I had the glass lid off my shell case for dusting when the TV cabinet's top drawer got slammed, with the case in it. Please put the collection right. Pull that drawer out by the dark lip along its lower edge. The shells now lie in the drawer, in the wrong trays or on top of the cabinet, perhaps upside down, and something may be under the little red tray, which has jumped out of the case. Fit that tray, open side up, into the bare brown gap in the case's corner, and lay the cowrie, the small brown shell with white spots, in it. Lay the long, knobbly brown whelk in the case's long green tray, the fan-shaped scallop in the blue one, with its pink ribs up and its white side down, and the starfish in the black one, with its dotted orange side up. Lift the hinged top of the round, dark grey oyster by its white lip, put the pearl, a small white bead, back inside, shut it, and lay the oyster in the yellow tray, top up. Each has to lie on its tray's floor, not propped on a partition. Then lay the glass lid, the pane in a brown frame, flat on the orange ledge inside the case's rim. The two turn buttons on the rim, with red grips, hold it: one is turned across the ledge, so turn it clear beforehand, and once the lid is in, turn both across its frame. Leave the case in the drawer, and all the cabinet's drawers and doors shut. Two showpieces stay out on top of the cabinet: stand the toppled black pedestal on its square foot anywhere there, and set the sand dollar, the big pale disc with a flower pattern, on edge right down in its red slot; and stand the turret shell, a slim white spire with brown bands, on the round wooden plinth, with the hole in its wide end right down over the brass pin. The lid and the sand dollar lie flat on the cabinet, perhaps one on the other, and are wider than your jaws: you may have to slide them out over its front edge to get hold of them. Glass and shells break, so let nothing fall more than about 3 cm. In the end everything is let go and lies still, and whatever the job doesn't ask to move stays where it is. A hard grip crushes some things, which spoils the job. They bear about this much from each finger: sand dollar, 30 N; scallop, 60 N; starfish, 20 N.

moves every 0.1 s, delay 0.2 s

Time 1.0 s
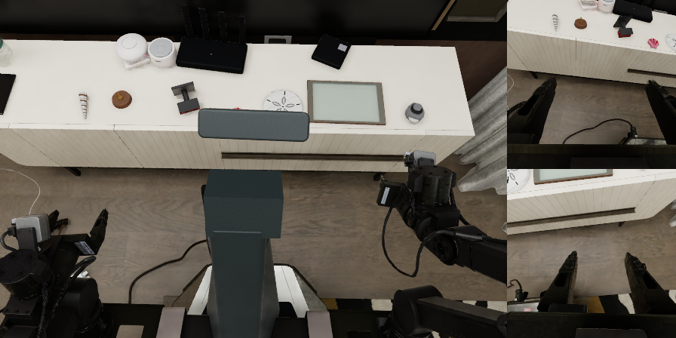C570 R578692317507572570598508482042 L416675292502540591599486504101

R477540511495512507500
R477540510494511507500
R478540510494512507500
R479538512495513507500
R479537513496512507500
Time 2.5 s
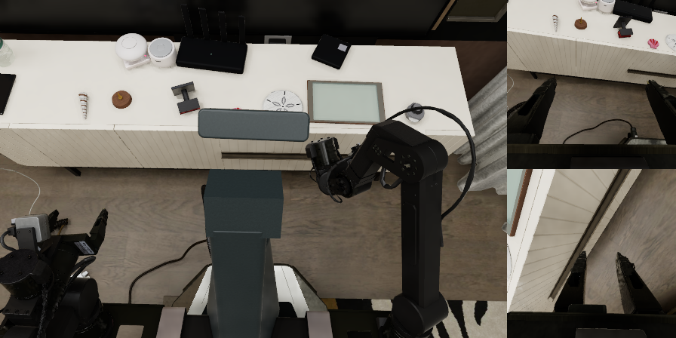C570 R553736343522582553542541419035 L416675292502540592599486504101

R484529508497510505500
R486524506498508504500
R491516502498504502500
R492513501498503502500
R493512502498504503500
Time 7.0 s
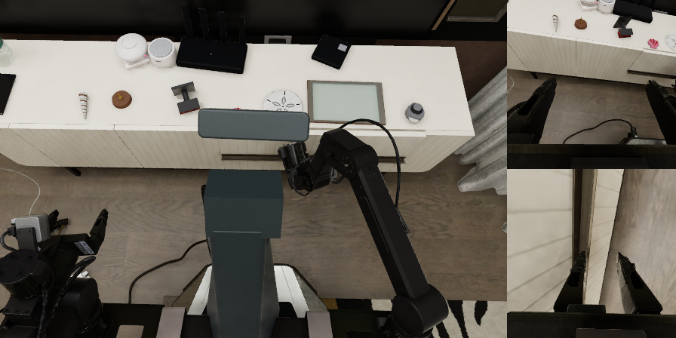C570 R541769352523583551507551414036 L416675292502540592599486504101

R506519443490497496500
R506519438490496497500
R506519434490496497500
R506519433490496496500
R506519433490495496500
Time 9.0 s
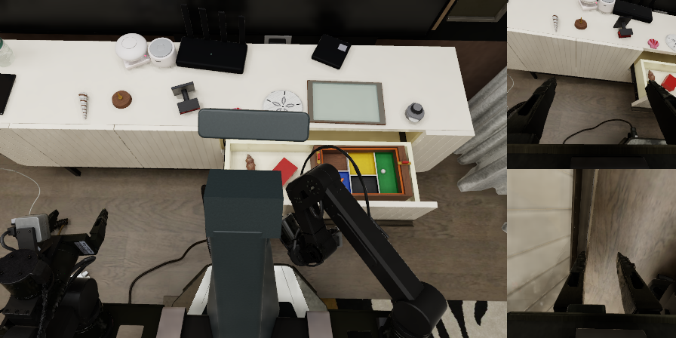C570 R542769301524587544511542410036 L416675292502540592599486504101

R499498502
R500498502
hold
hold
hold
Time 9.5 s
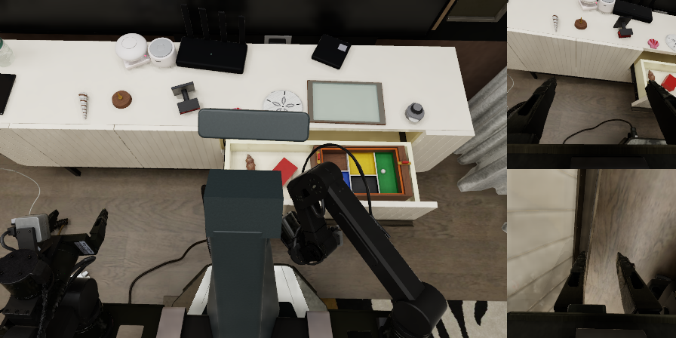C570 R542769302524586544511543410036 L416675292502540592599486504101

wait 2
R500476500
R500453500
R497436505
R493431508503500503500
R493430509503500503500
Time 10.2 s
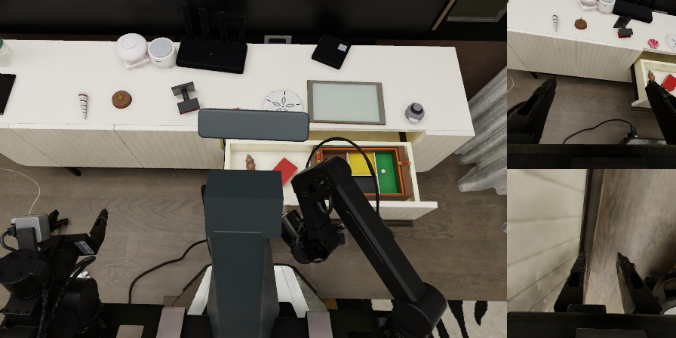C570 R544756300526587542512540409036 L416675292502540592599486504101

R493431508503500503500
R495437511501497503511
R496443514500494504511
R501461518498490503506
R504477521495486503500
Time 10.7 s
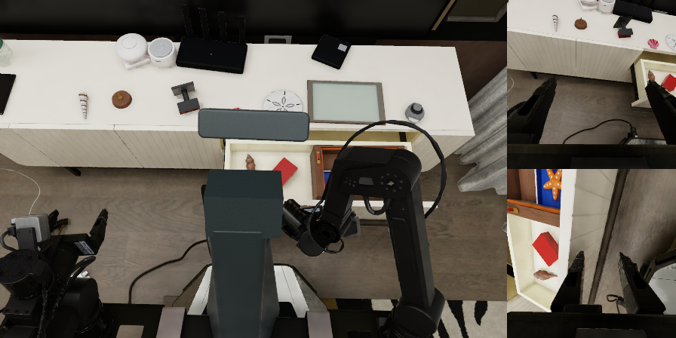C570 R544728302525588541517538409045 L416675292502540592599486504101

R509489523494486502500
R513494524494486500500
R514496524494486499500
R514498523494487499500
R514501523494487499500
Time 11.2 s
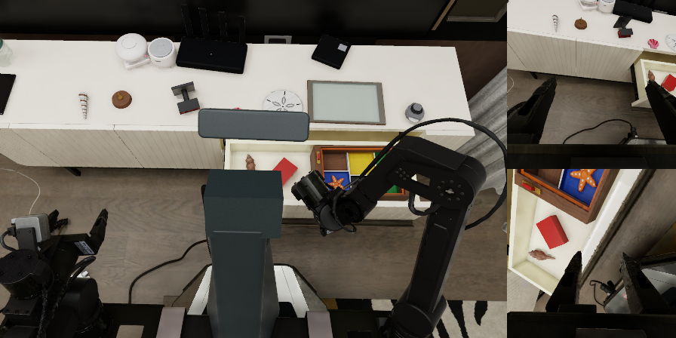C570 R547723310510593535547526416046 L416675292502540592599486504101

R514503523494486499500
R515505523493486498500
R515506522493486498500
R514509522493485498500
R515512520492485497500
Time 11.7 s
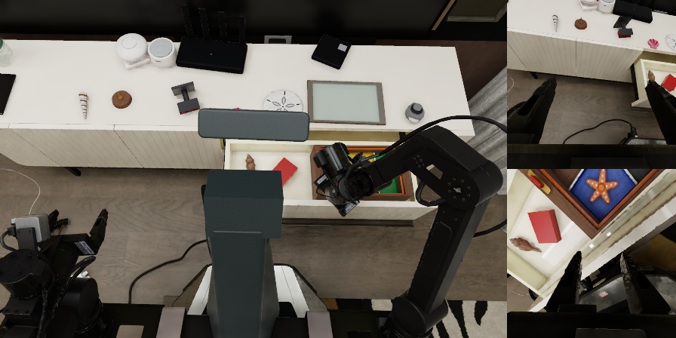C570 R552724319502597524571516432046 L416675292502540592599486504101

R515515520492485497500
R514517520492485497500
R513519518492486497500
R511519515492488498500
R509517511494491498500
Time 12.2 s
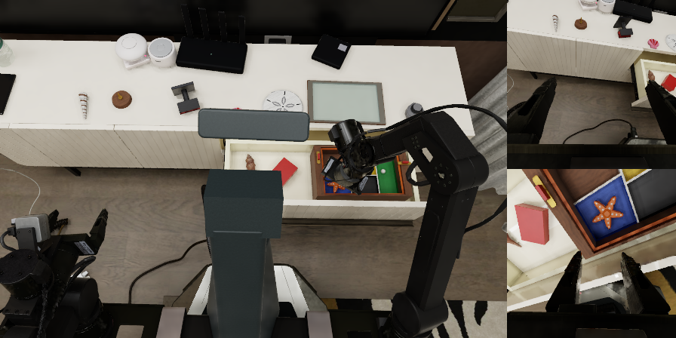C570 R558729328499599512589506456046 L416675292502540592599486504101

R508515509495493498500
R506513506495494499500
R505511506496496499500
R504510505497497499500
R503509504498496499500
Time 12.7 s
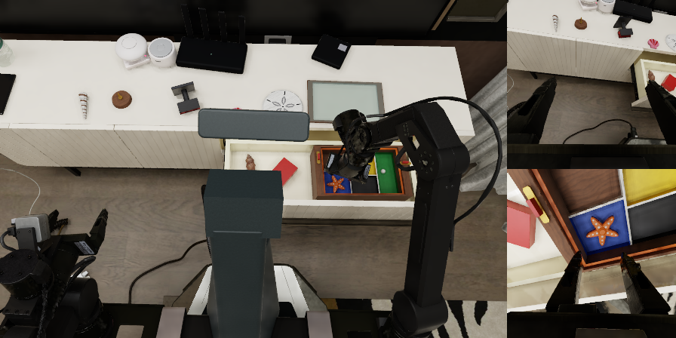C570 R561734332500600504595501468046 L416675292502540592599486504101

R503509504498496499500
R503509504497496499500
R503507503498497500500
R502505501
R501503501
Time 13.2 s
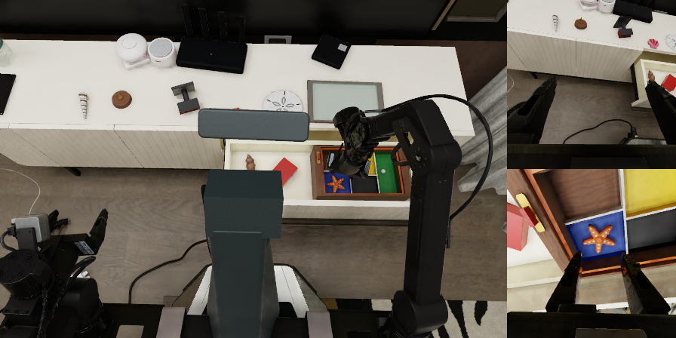C570 R563737334500600501597500475046 L416675292502540592599486504101

R500503500
R500503500
hold
hold
hold
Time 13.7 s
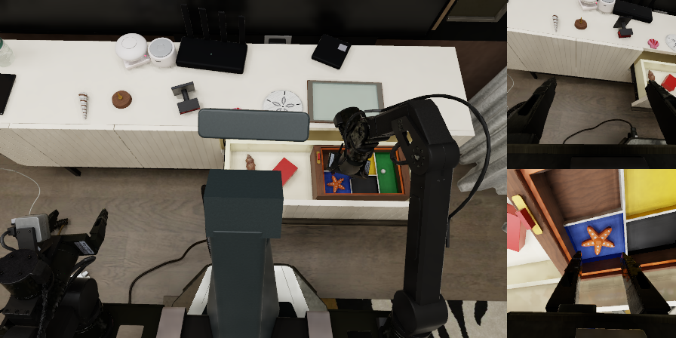C570 R563738334500600500597500475046 L416675292502540592599486504101

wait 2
R499508501
R498515501500501500500
R498518500
R499512499
R500510499
R500509500
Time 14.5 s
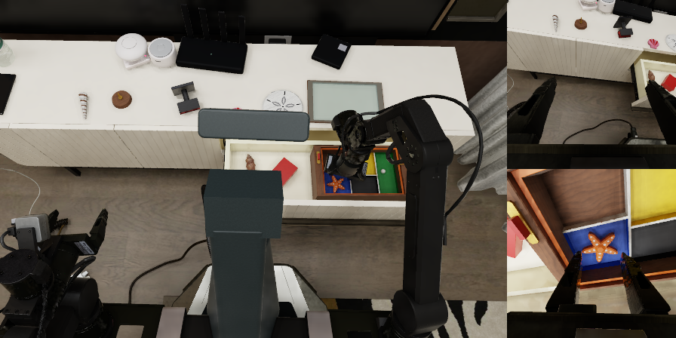C570 R562743334500600500597500475046 L416675292502540592599486504101

R500510500
R500508499
R500508499
R500508499
R500508499
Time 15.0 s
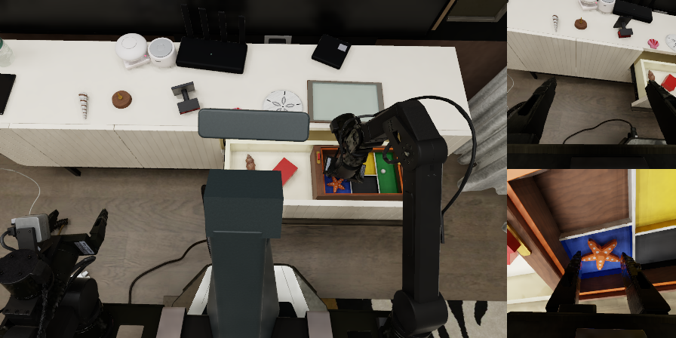C570 R562746335500600500597500475046 L416675292502540592599486504101

R500506499
R500504499499501500495
R500502499499501500495
R500501500500500500493
R500500500500500500493
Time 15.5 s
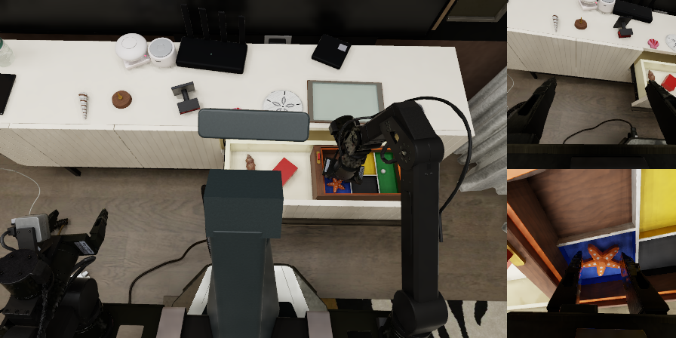C570 R562749335500600500597500474042 L416675292502540592599486504101

R500499500500500500493
R500499500500500500493
R500500500500500500493
R500500501500500500493
R500499501500500500495
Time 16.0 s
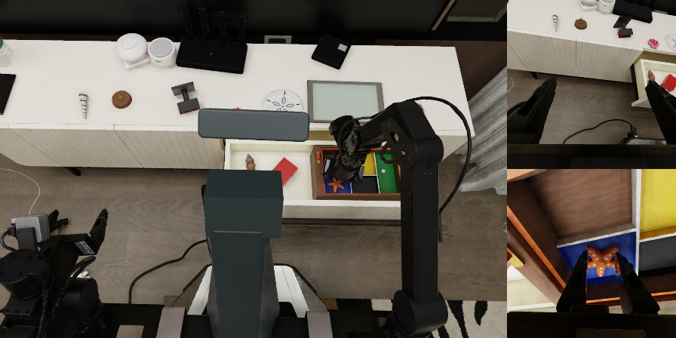C570 R562749335500600500597500474032 L416675292502540592599486504101

R500500500500500500495
R500500500500500500506
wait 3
R500488500
R500476500
R503469501501499500500
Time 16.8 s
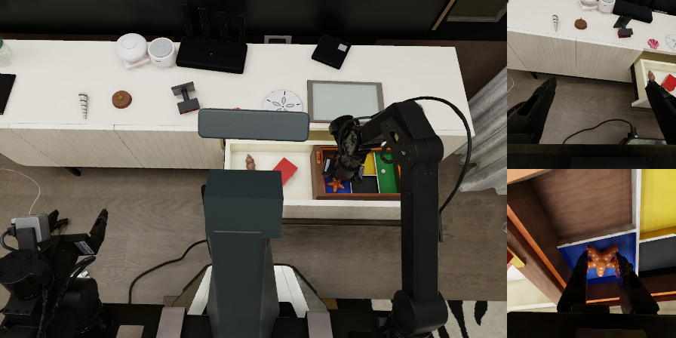C570 R562749334500600499597499475032 L416675292502540592599486504101

R505466505
R516478504502494500500
R525490503502489500500
R530498502501490499500
R527501500500493499500
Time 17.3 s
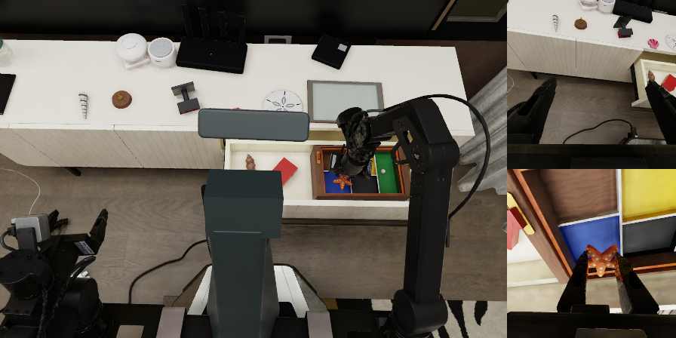C570 R567738334500600500599500484032 L416675292502540592599486504101

R521501501501495500500
R513501501
R510500500500498500500
R510500500500496500500
R510501500501497500500
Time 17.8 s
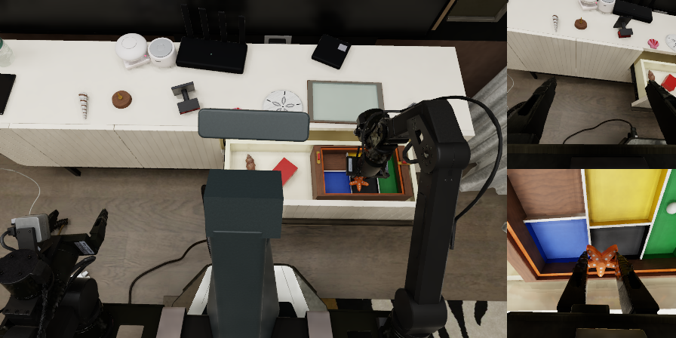C570 R576739334500600499600500494032 L416675292502540592599486504101

R509501500501498500500
R509500500500498500500
R508500501500497500500
R508500501500497499500
R506501500
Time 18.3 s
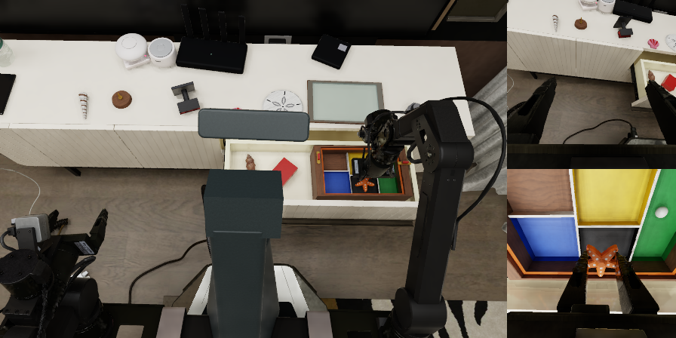C570 R580740333500600499600500500032 L416675292502540592599486504101

R503500500
hold
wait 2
R501508500501502500500
R501514500501503500500
R501516498500503500500
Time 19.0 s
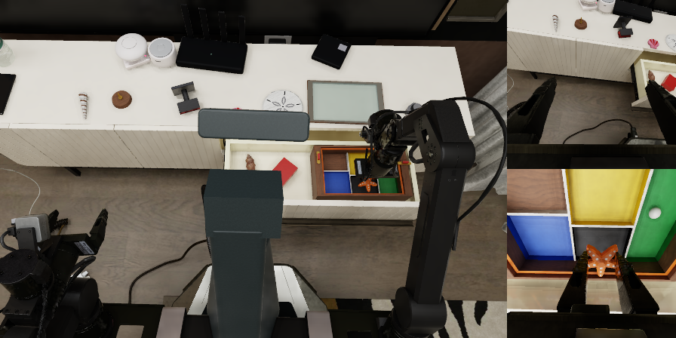C570 R582740334501600501600499501032 L416675292502540592599486504101

R500512496
R500510497
R500509498
R500510498
R500510497
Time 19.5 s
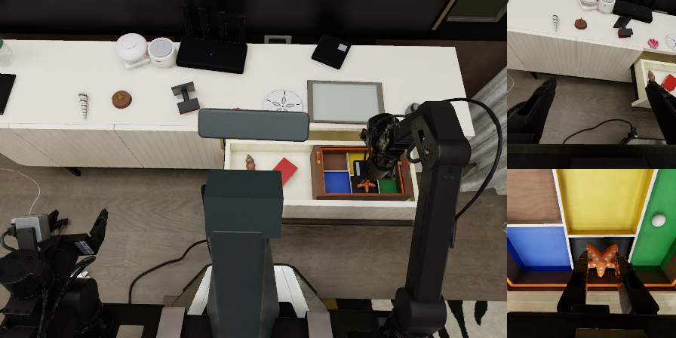C570 R582745334501600501600499499032 L416675292502540592599486504101

R500510498
R500510498
R500508498
R499505499499501501515
R499502499499501501515
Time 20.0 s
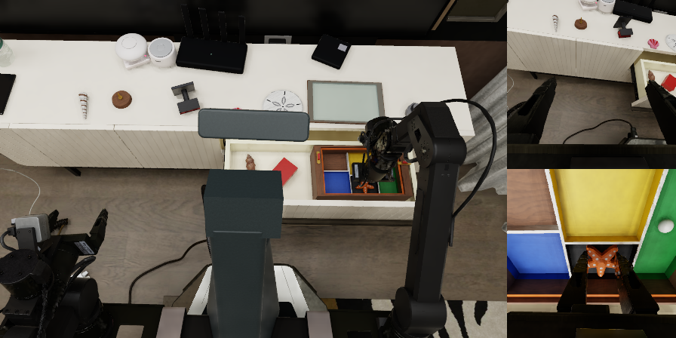C570 R582749334501600501600499499034 L416675292502540592599486504101

R500501499500500500509
hold
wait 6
R500486500
R500471500
R503465503500497500495
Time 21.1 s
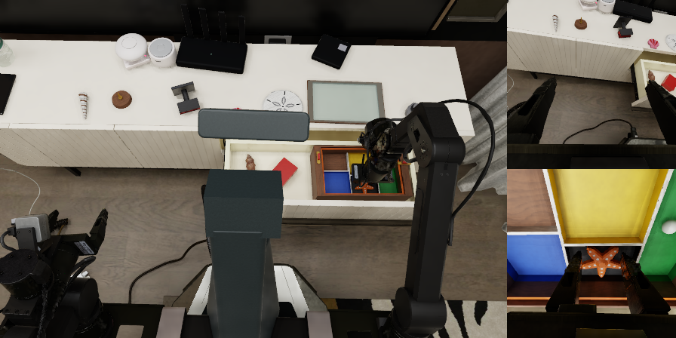C570 R582747332500600499600500498046 L416675292502540592599486504101

R506466508502494500495
R510477510502489500493
R511486509502483500493
R512492508501482500493
R513494507501482500493
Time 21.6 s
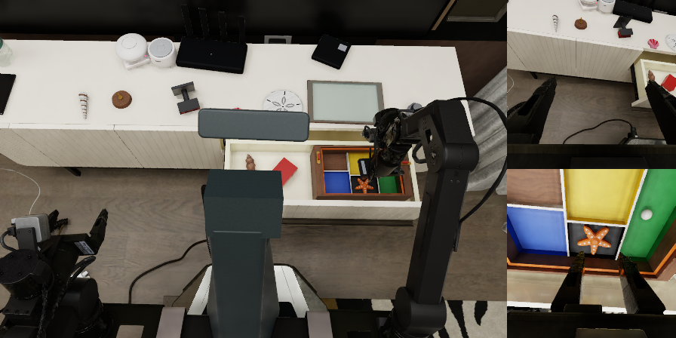C570 R585737334500600500599500516037 L416675292502540592599486504101

R514494508501482500493
R515494508501482500493
R515495508501482500494
R515495508500482500500
R515496507500482500500
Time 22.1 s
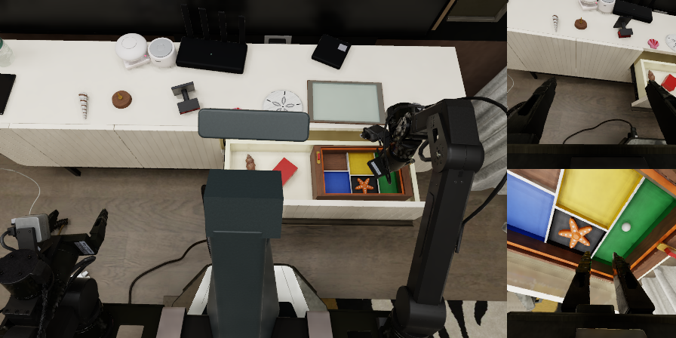C570 R591735337500600500587500550025 L416675292502540592599486504101

R515496508501483500500
R515497506500483500500
R514497506500482500500
R514497506500482500500
R515497506500482500500
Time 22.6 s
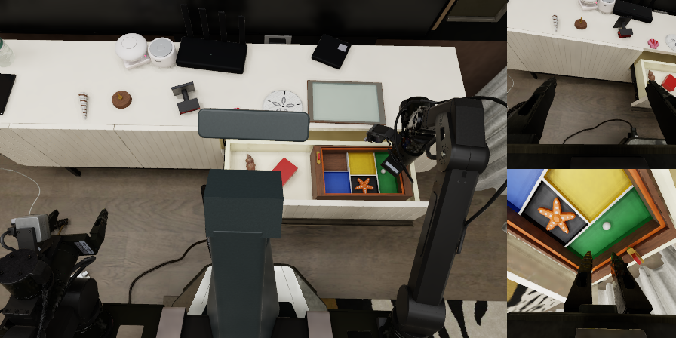C570 R598733340500600501564499577024 L416675292502540592599486504101

R515497507500482500500
R515498506500482500500
R513498506500484500500
R512498505500487500500
R510498504500489500500
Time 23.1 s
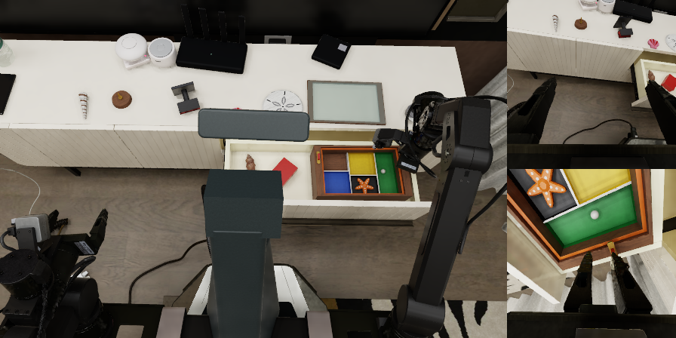C570 R605731343500600501531499595024 L416675292502540592599486504101

R506500502500494500500
R505500502499495500500
R506499502499492500500
R507499503500491500500
R507499503500491500500
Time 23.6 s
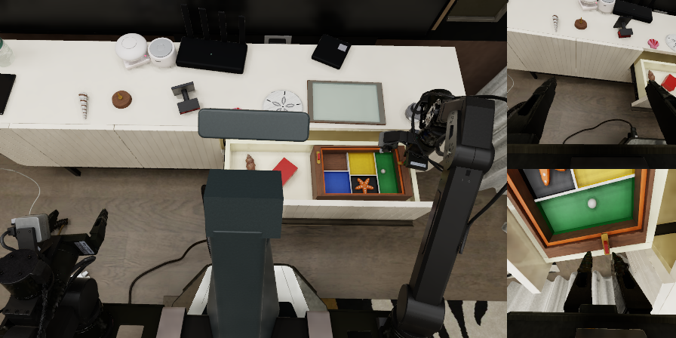C570 R608731344501600500516499599024 L416675292502540592599486504101

R505499502500495500500
R502500501
hold
hold
hold
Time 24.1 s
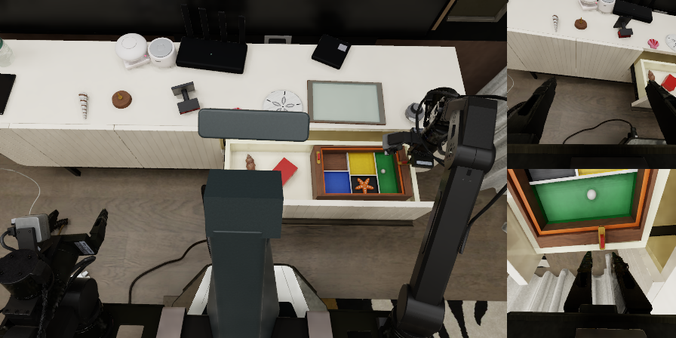C570 R609730345501600501510499599024 L416675292502540592599486504101

R500506501500497501500
R500511502500495501500
R501513501499496500500
R500512501499497500500
R500508501
R500507501
R500507501
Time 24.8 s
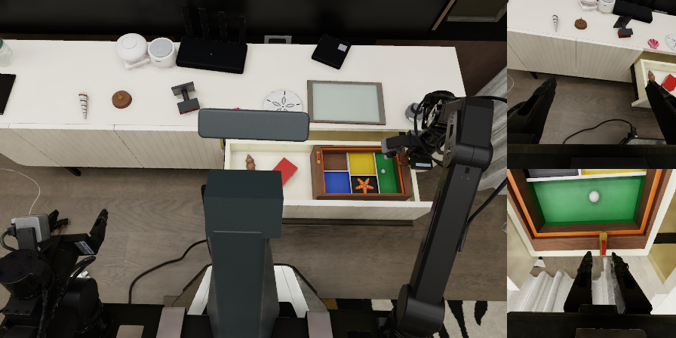C570 R610735345500600499505501600024 L416675292502540592599486504101

R500508501
R500509500
R500506500500499500495
R500503500500499500495
R499501499500499500493
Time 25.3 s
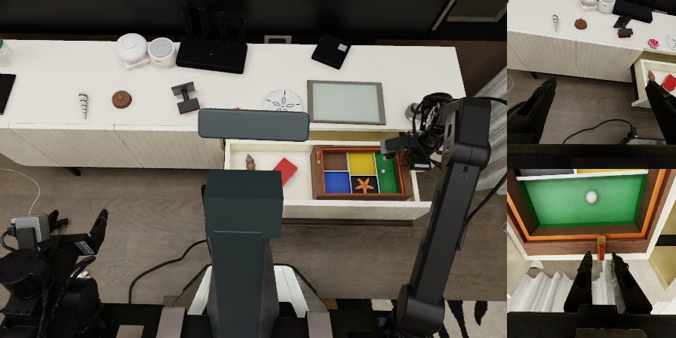C570 R610738345500600500504500600020 L416675292502540592599486504101

R499501499500500500493
R500500499500500500493
R500500501500499500495
R500500501500500500495
hold
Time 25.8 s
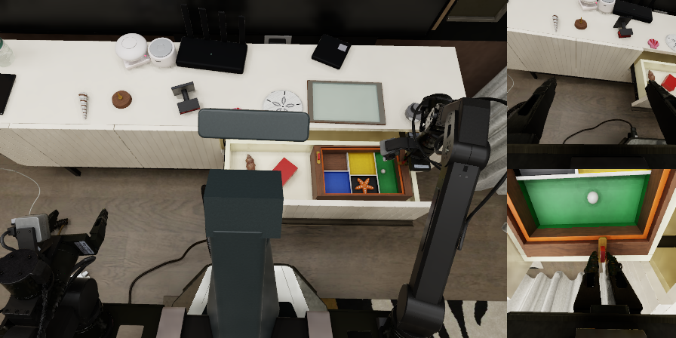C570 R610738345500600500504500600009 L416675292502540592599486504101

hold
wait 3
R500500500500517500500
R500500500500535500500
R500500500500540500500
R500500500500539500500
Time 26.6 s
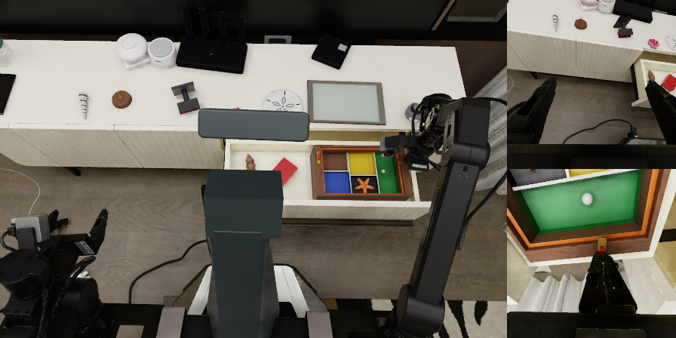C570 R610738345500600500529500596005 L416675292502540592599486504101

R500500500500539500500
R500500501500539500500
R500500501500539500500
R500500501500540500500
R501500501500540500500
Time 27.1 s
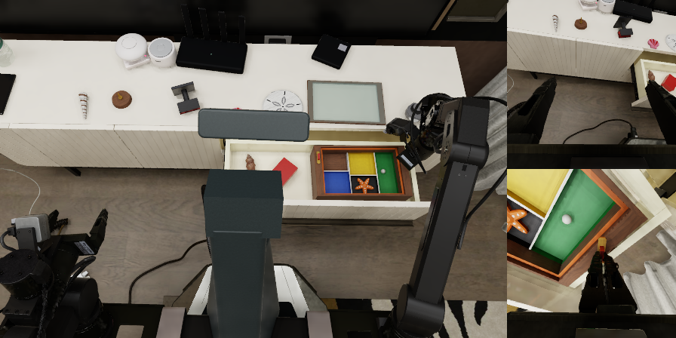C570 R610738345501600500590499543005 L416675292502540592599486504101

R501500501500539500500
R500500501500522501514
R500500501500505501514
R501500500500500500508
hold
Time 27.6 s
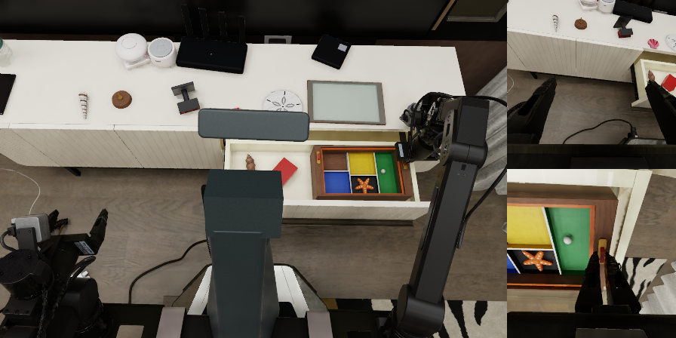C570 R609738345500600500600500502017 L416675292502540592599486504101

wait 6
R500486502
R500472504
R502473508505495495516
R503479512510489491516
R500486510510487489509
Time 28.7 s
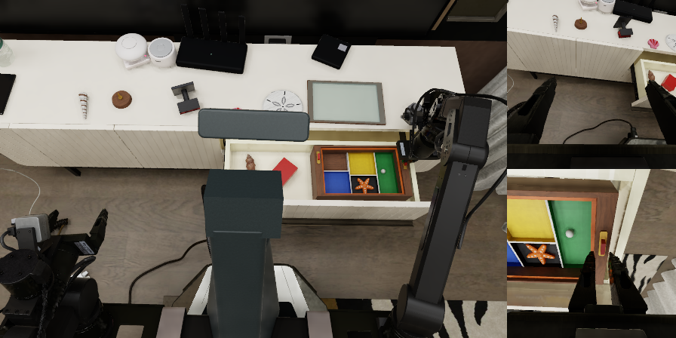C570 R610732346502600500600498505025 L416675292502540592599486504101

R497489509509486489500
R496489510509486490500
R497489511510486490500
R498490511510486489500
R497490510510486489500
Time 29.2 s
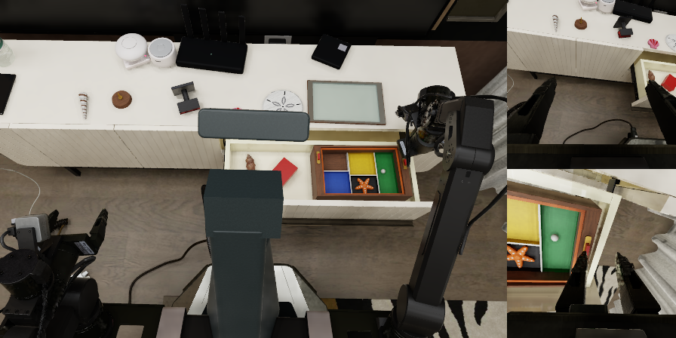C570 R612728350520596518593476526034 L416675292502540592599486504101

R497490510509486490500
R498490511509486490500
R498490511510486489500
R498491510510487489500
R498492509509487490500
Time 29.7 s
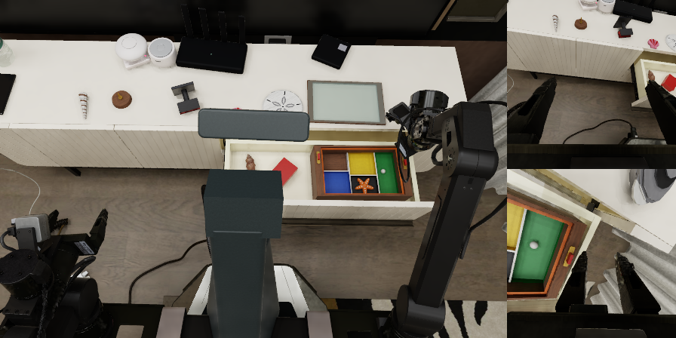C570 R613724356532587538577452543034 L416675292502540592599486504101

R498492509509486490500
R499492509509487489500
R499492509509487489500
R498493509509487490500
R499495508509487490500
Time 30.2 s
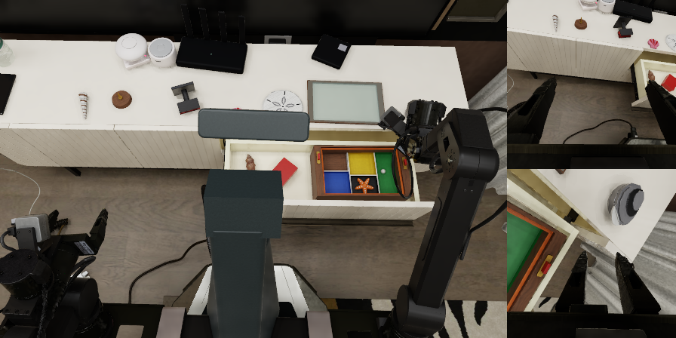C570 R613719362537572559553432551034 L416675292502540592599486504101

R499497507509486490500
R500499507508487490500
R501499506507488490500
R502499507507487490500
R502501503504493494500
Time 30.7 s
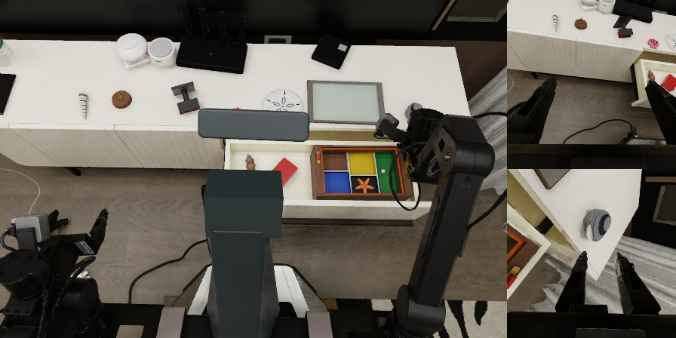C570 R612714368531552579521415548034 L416675292502540592599486504101

R503505498
R500504498
R500502499
hold
hold
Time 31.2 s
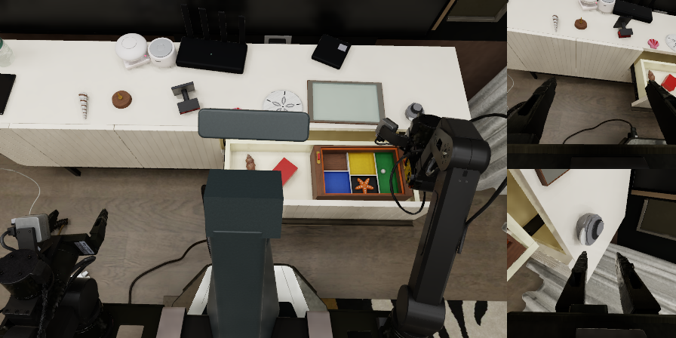C570 R612715368530550582516413547034 L416675292502540592599486504101

R501508502
R502515504500501500500
R503519505
R503520507499502501500
R503515510
R503511511
R503505510
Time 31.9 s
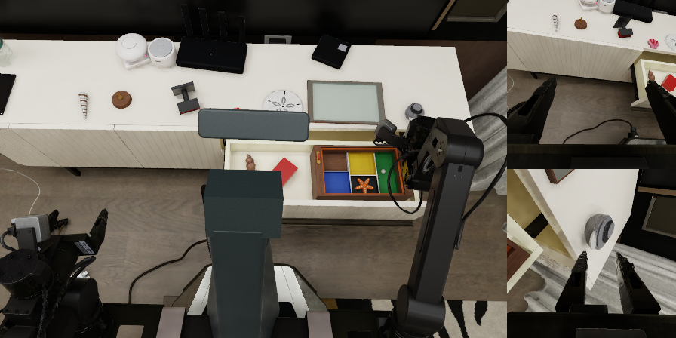C570 R615721371532550581517413547034 L416675292502540592599486504101

R503500509
R501494507
R500489505
R500486506
R501481509
